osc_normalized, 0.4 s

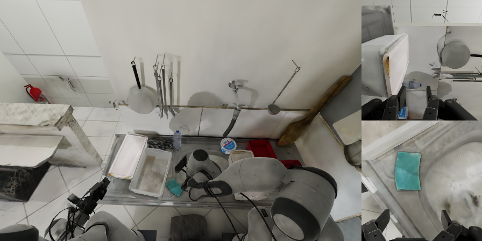R 316 -3 123, 1 11 -99, 79 -61 -6, 89. L 284 475 197, 92 -40 1, -1 0 100, 40. Camera -75 52 1162, 65 1 -76, 2 -100 1

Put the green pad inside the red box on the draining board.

[-0.022, 0.224, -0.049, 0.003, -0.006, -0.037, -1.00, 0.000, 0.000, 0.000, 0.000, 0.000, 0.000, 0.10]
